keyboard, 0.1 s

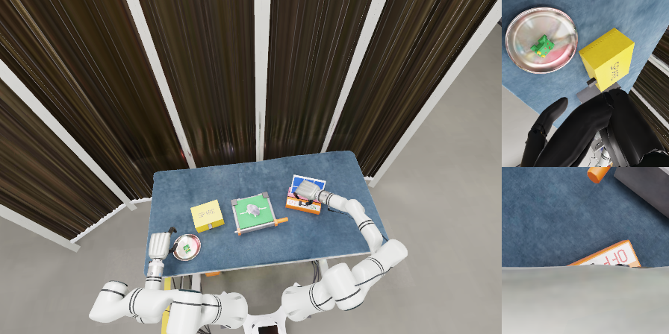R 228 1197 584, -18 95 -24, -78 1 63, 38, tips -19 94 113, -35 126 136, -30 86 77, -42 85 60, -61 80 54. L -365 1141 379, 51 72 47, -6 -52 85, 45, tips 12 90 118, 34 127 143, 31 83 84, 45 84 68, 61 80 58. Camera 1296, -2 83 55, 100 3 0

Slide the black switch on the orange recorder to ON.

R> f3 i1 z7 L> z6
